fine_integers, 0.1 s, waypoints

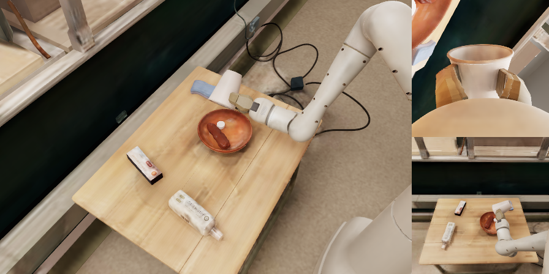R 655 -159 175, 100 -1 -5, 5 59 80, 86. Camera 278 620 1045, 32 -53 -78, -85 -52 0
65523,-15861,17466,7602,14841,7088,8649

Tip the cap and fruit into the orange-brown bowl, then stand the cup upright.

65570,-17687,17035,9483,14079,8900,4688
